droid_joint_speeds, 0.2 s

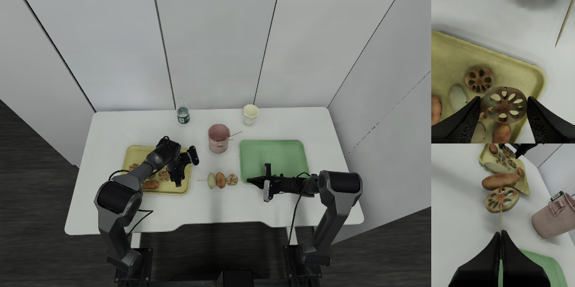R joints -6 115 -32 -81 -64 -27, 294 -135 66, 31 87 -40, 81 -2 59, 1. L joints -25 106 -71 2 56 52, 324 162 79, 4 -1 -100, -97 -23 -3, 55. Camera -96 30 1034, 50 -2 -86, -2 -100 2

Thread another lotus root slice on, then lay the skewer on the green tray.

[0.00, 0.00, 0.00, 0.00, 0.00, 0.00, 1.00, -0.07, -0.06, 0.17, -0.02, -0.08, 0.33, 0.47]
